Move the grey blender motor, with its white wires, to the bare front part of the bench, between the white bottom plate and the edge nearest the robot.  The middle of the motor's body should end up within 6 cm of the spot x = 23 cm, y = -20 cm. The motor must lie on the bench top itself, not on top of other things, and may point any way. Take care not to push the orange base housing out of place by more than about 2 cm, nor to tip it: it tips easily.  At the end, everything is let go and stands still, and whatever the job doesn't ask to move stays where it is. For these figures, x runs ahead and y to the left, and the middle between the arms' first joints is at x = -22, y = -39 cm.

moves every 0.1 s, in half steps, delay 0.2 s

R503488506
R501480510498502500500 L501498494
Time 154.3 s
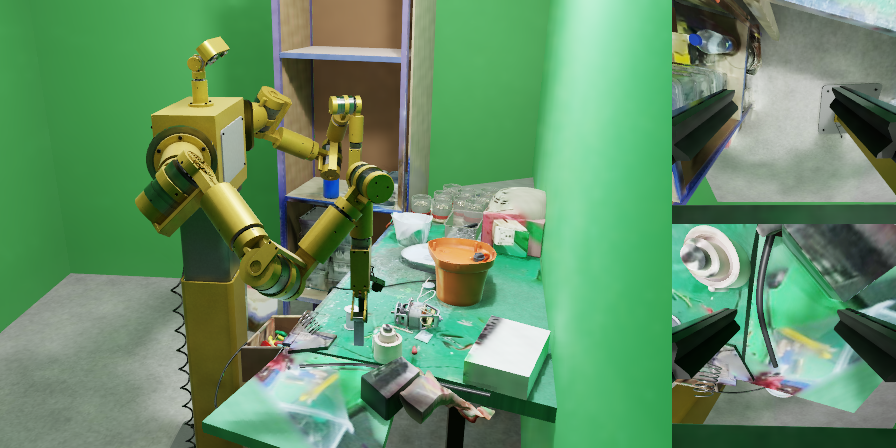C520 R512690573501600499487499401092e472639544 L514692813498600503488503401092e493645851

R510464535497504490500 L501498494
R515456555496504482500e523470514 L502498496
R522464578496502478500e527472527 L502498496
R525476586494504477500 L502498496
R526490600495504474500
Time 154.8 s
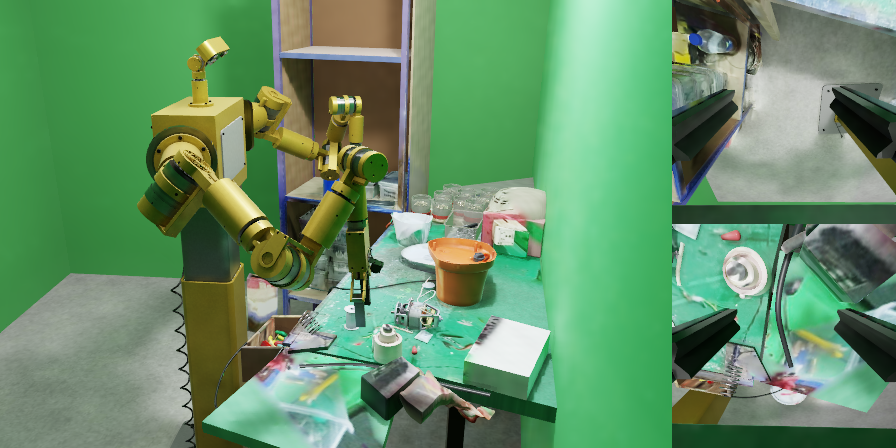C520 R516681584513599496483498401092e478636551 L514692813498600503488503401092e493645851

R525502608495502474500
R523512608496502476500e523500568
R521518608496502476500e521494566
R526520596492502477500
R526526600494502477500
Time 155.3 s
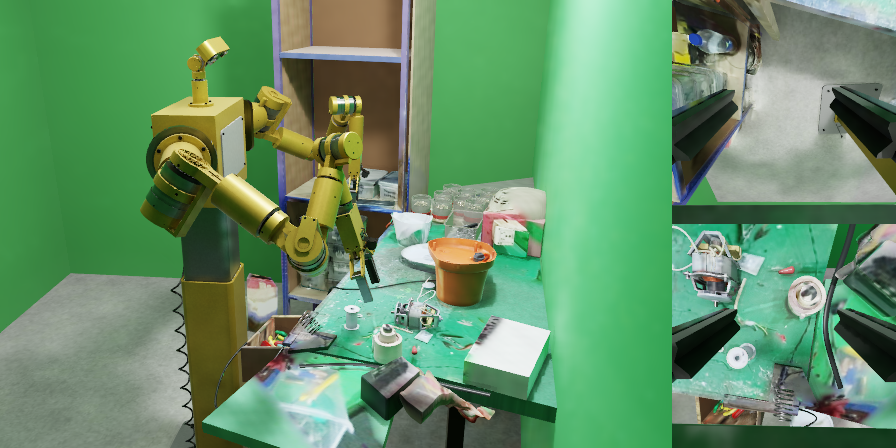C520 R524681611536593490476499403092e485637569 L514692813498600503488503401092e493645851

R530534598494502477500
R533540593494504479500e499508574
R534546575494502482500e497506553
R539544552492502483500
R527538529495502490500
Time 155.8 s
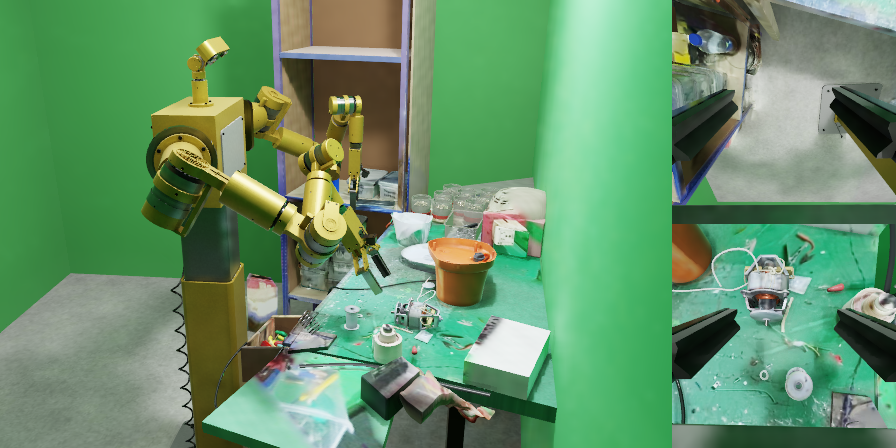C520 R535688635556582485472501404092e486640587 L514692813498600503488503401092e493645851

R514530515
R506518503
R498510496
R497508494
R499506494
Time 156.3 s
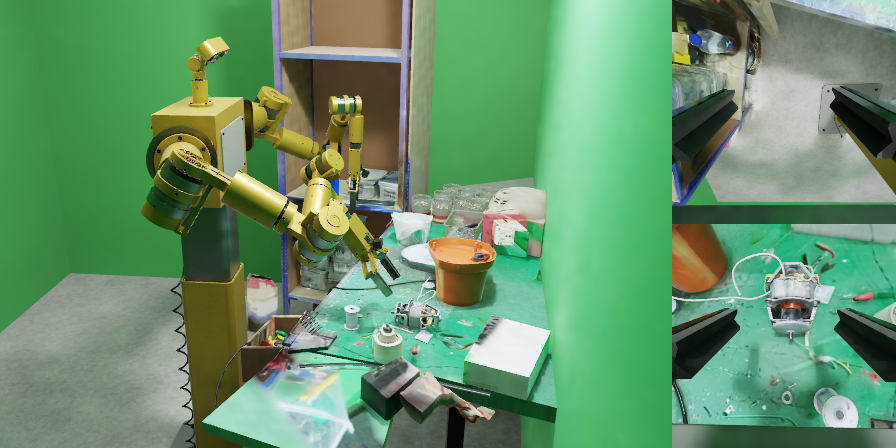C520 R539693641559579483472501404092e485641593 L514692813498600503488503401092e493645851

R499506494
R499506494
R497508494
R497508494
R500504496
R500504496
R500504496
R500504498
R500504498
hold
R498502496
hold
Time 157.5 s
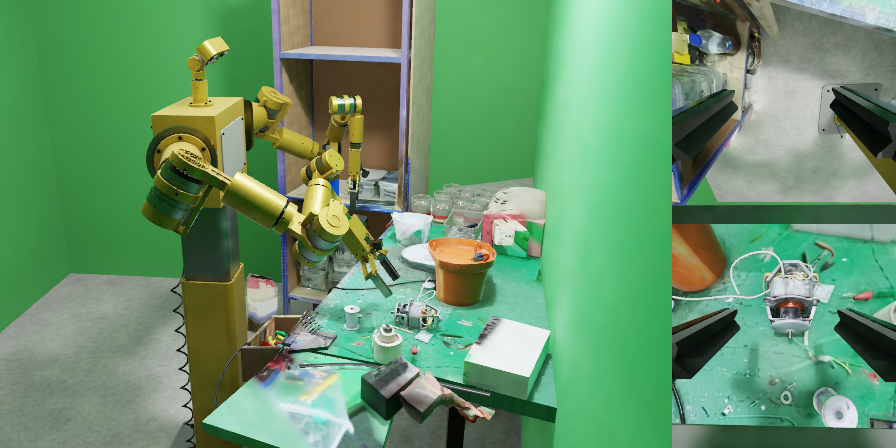C520 R539694640559579483472501404092e484642592 L514692813498600503488503401092e493645851

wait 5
R506510497
R511520493
R519538484500500498500
R524552482
R524550484
R524546484
R525540485
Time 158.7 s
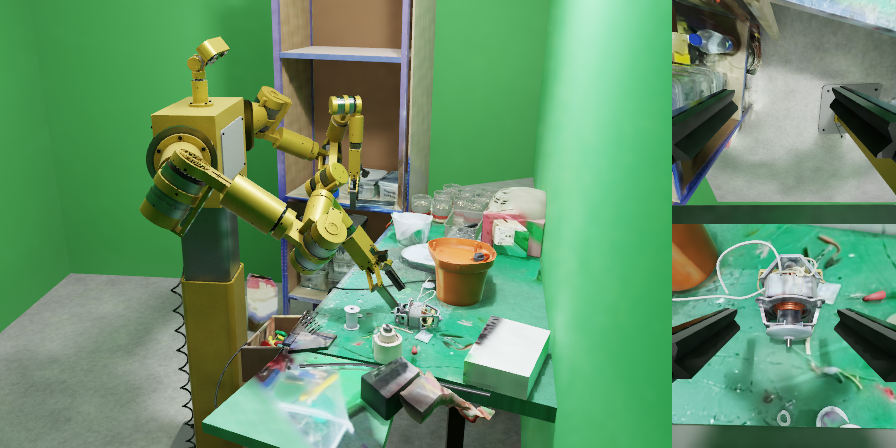C520 R545703638560578484472501404092e482646588 L514692813498600503488503401092e493645851

R523536488
R519530490
R513522493
R506510495500502500460
R500502498500500500460
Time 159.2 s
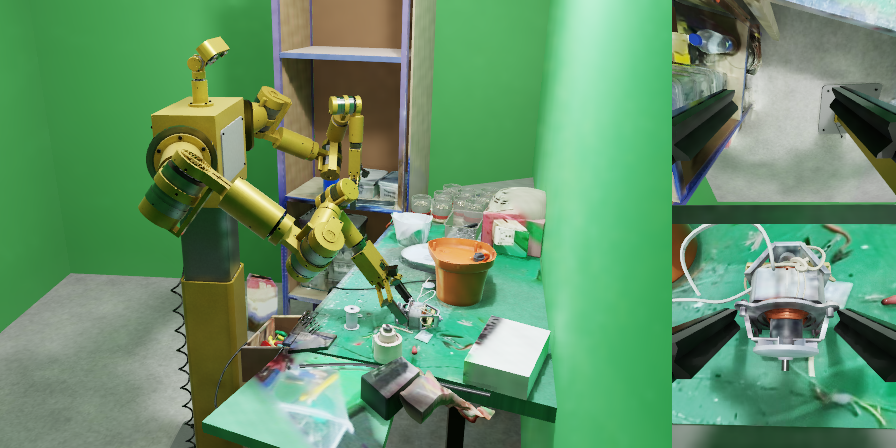C520 R550711636560578483472501404092e481648586 L514692813498600503488503401092e493645851

R500500502500500500460
R500500500500500500460
R500502500500500500460
R500500500500500500460
hold
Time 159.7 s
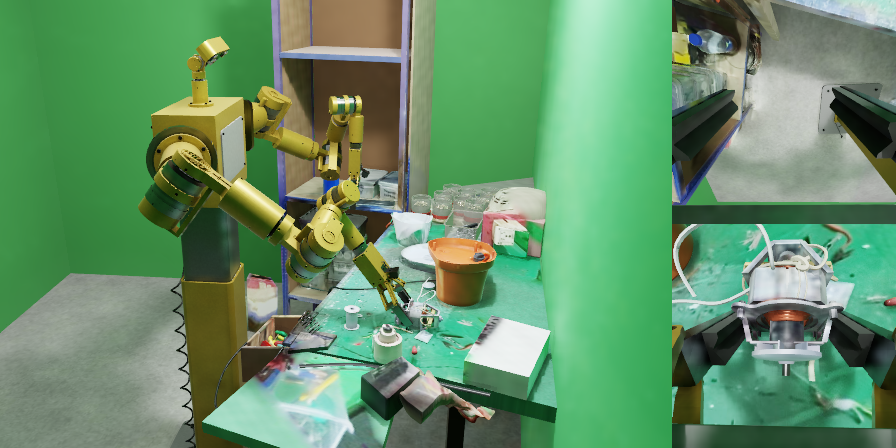C520 R551711635560578483472501404069e481648585 L514692813498600503488503401092e493645851

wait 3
R498484500
R496468500
R489442507502488500490
R483420514502478500490
R489434509500482498490
R493450509500488496490
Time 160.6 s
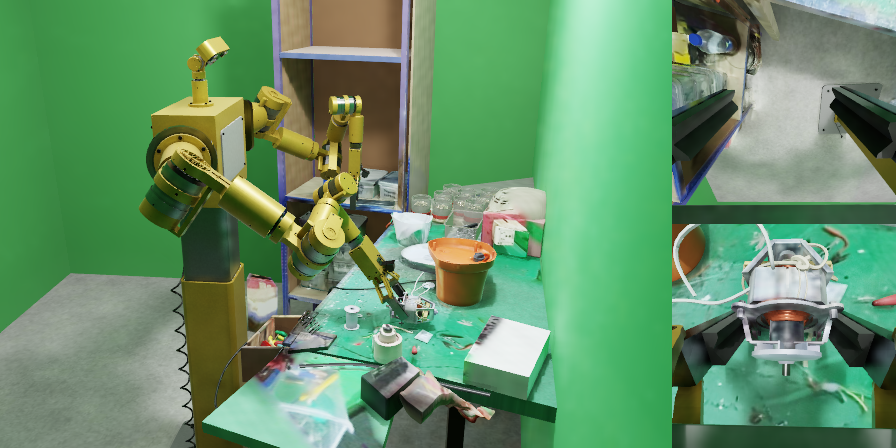C520 R546702637559580488480500402069e482645584 L514692813498600503488503401092e493645851

R494476505500494498490
R502492502
hold
hold
hold
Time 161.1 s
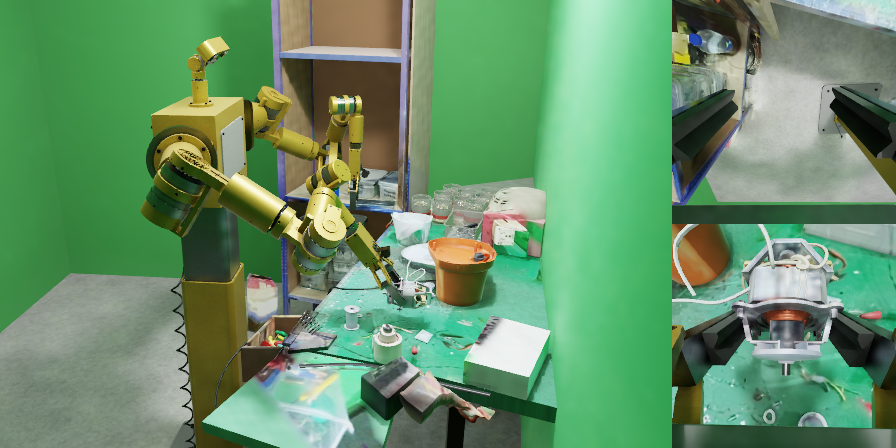C520 R545696638561579491485500401069e484642582 L514692813498600503488503401092e493645851

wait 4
R497498514500496500490
R493500527500492500490
R487500554500484500490
R483500576500476500490
R479500595502472500490
R478500603500470500490
R478500605500470502490
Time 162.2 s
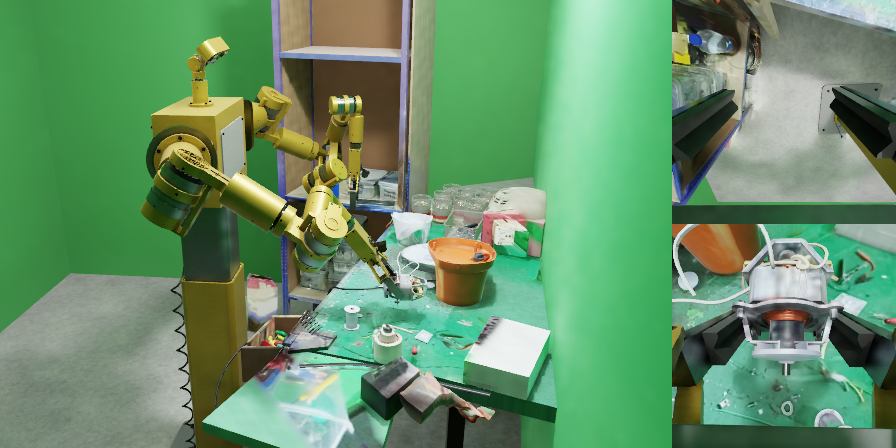C520 R542696652562579501502500400069e484642587 L514692813498600503488503401092e493645851

R479498609502470502490
R480498604500470500490
R478498607500470500490
R480498606500470500490
R482500604500470500490
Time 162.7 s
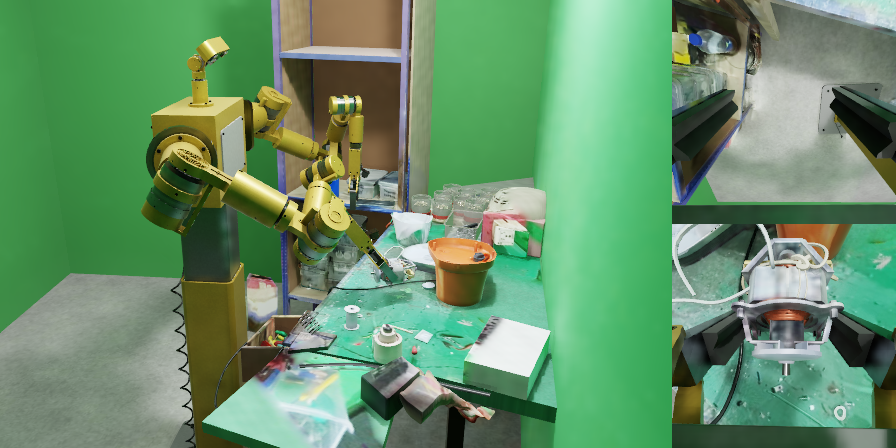C520 R537696680559579519530500405069e484641597 L514692813498600503488503401092e493645851

R481500608502470500490
R482498606502470502490
R484498604500470502490
R486498606500470500490
R484506606500484500490
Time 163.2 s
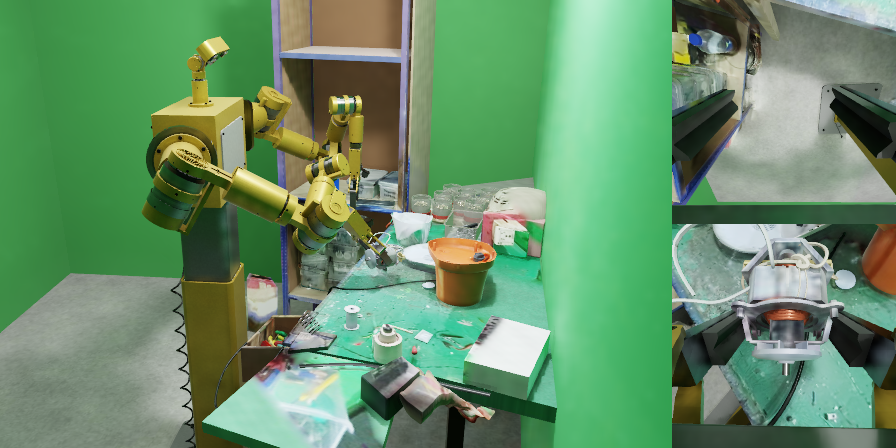C520 R533696708550579535557500418069e482639610 L514692813498600503488503401092e493645851

R486514604
R482538586
R484560558
R489558531
R491546513
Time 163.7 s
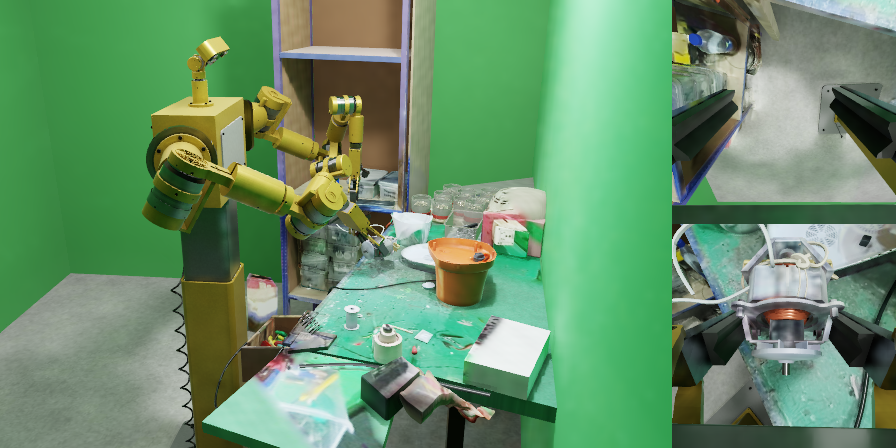C520 R531703730549579538562500422069e477638625 L514692813498600503488503401092e493645851

R495534507
R496528504
R496516502
R496504500
hold
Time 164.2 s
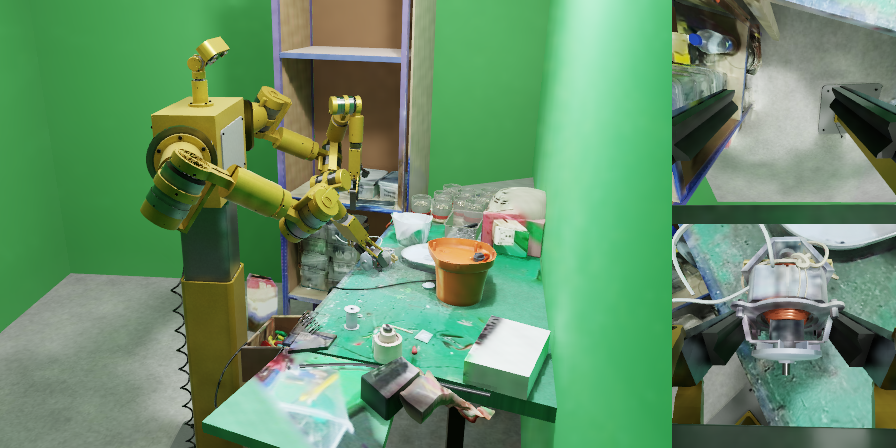C520 R531711732548579538562500422069e474641628 L514692813498600503488503401092e493645851

hold
hold
R500502500500500500523
R500502500500500500523
R498500500500500500521
R500500500500500500507
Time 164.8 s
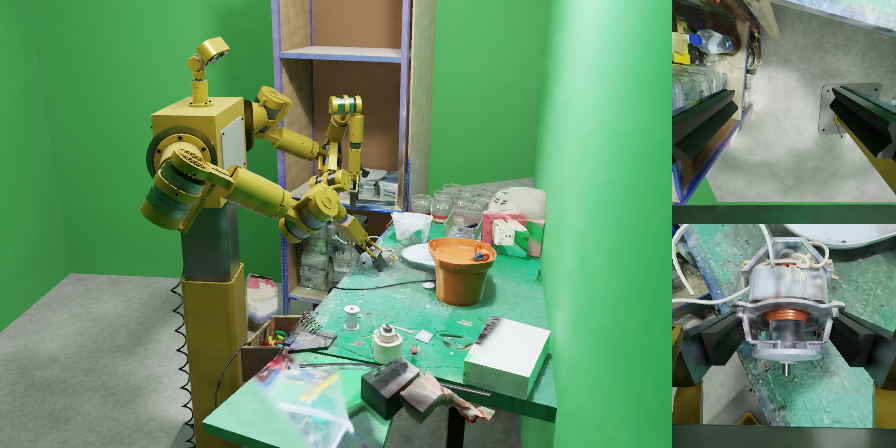C520 R530711732548579539562500422085e474641628 L514692813498600503488503401092e493645851

hold
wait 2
R491488493
R485476487
R474450478
R464434465
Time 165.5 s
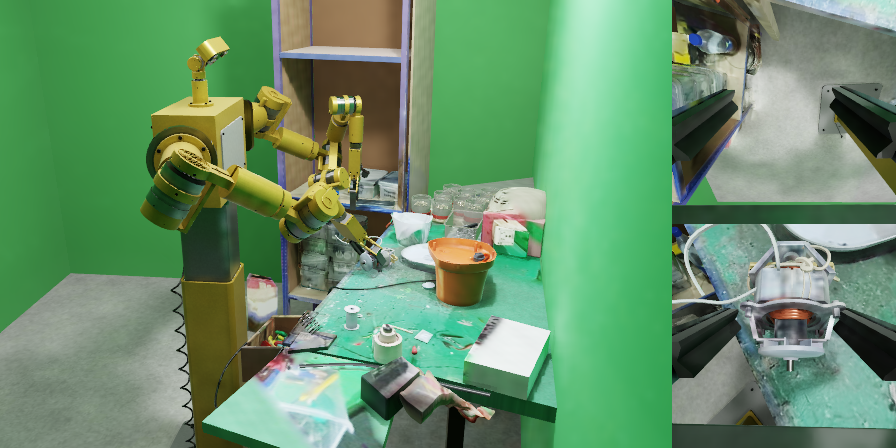C520 R528708732548579539563500422091e475640627 L514692813498600503488503401092e493645851

R462426464
R464426465
R475444474
R484460483
R493482491
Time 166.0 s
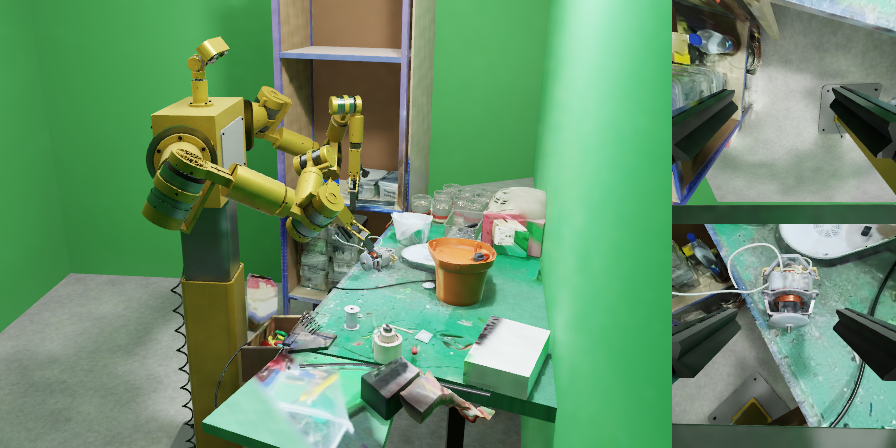C520 R518692723548579539563500422091e479637622 L514692813498600503488503401092e493645851

R500494498
hold
hold
hold
hold
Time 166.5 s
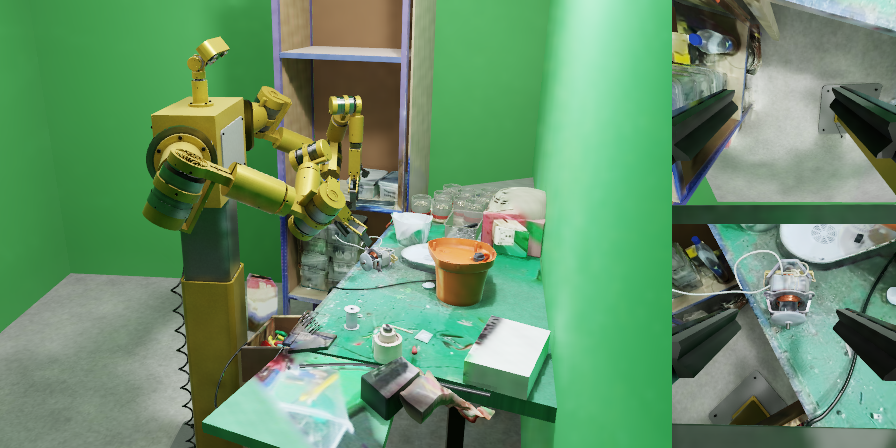C520 R517689722548578539563500422091e480636621 L514692813498600503488503401092e493645851

hold
hold
hold
hold
hold
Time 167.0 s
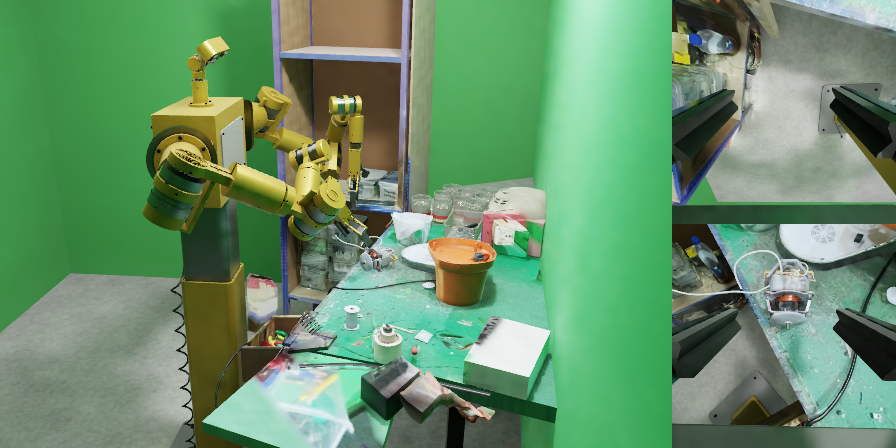C520 R517689722548578539563500422091e480636621 L514692813498600503488503401092e493645851

hold
hold
hold
hold
hold
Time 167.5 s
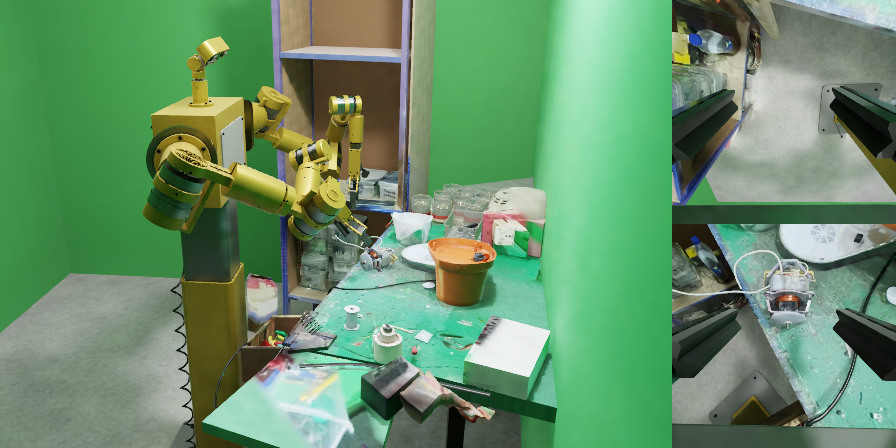C520 R517689722548578539563500422091e480636621 L514692813498600503488503401092e493645851

done
